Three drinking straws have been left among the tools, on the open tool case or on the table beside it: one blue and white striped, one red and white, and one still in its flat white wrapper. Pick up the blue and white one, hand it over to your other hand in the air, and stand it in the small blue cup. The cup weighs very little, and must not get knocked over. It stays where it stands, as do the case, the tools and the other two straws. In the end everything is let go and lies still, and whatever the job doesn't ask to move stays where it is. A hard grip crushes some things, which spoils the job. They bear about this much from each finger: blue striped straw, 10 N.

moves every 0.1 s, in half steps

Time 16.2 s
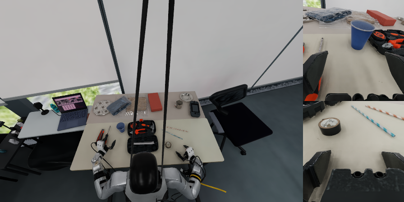C549 R555747339445538574581505559082e556717268 L419728353529517594595485473082e427718270

R497492513493494492460
R497484528489488484460
R492472547481478473460
R490460566480472464478
R489454577478468460491
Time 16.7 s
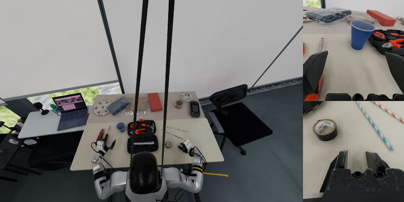C549 R554744347443558559573502569028e561711277 L419728353529517594595485473082e427718270

R489460574475468461500
R490472573472468461500
R493482572470470460500
R495506559472474461500
R500526543475476463500
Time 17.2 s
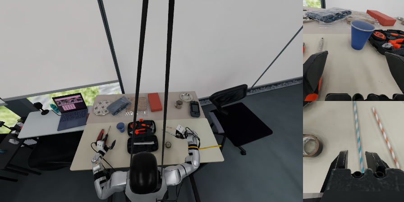C549 R550739364451582531555501583027e562702303 L419728353529517594595485473082e427718270

R502532524483482472500
R502522514491484478500
R503506510500490487500
R499488514506492495500
R498480516508494499500
